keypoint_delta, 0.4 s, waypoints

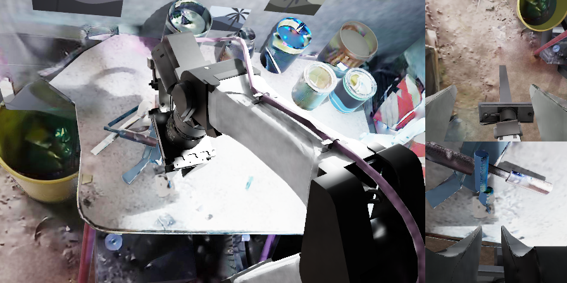R 131 661 248, -2 100 9, 95 -1 30, 22. L -299 396 244, -6 89 46, 99 1 12, 87. Camera 711, 26 88 41, 96 -28 0

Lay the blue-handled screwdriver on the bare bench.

R502498498492499502499499509 L500500500
